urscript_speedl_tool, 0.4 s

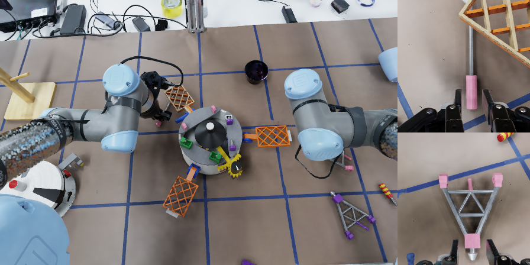R 341 751 298, 43 90 -11, -25 0 -97, 36. L -171 765 413, 8 97 21, 93 0 -36, 28. Camera 803, -4 91 42, 100 4 0

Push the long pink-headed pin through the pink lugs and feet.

speedl(in_tool([0.000, 0.001, 0.002, 0.00, 0.00, 0.00]), a=5) # right
rq_move(149) # right
speedl(in_tool([0.000, 0.001, 0.000, 0.00, 0.00, 0.00]), a=5) # left
rq_move(175) # left
